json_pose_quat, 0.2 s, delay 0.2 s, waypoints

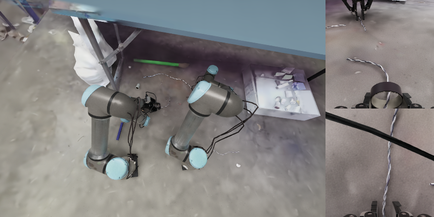R 571 -451 15, 0 0 -100, 90 43 0, 24. L 455 -51 23, 3 -82 -57, -100 -4 0, 44. Camera -12 22 1068, 39 -9 -92, -12 -99 5
{"right": {"position": [0.571, -0.451, 0.015], "rotation": [0.001, -0.534, -0.846, -0.001], "gripper": 0.024}, "left": {"position": [0.455, -0.051, 0.023], "rotation": [0.320, 0.642, -0.612, 0.333], "gripper": 0.044}}

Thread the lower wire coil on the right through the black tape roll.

{"right": {"position": [0.571, -0.451, 0.014], "gripper": 0.000}, "left": {"rotation": [0.319, 0.640, -0.614, 0.333], "gripper": 0.005}}
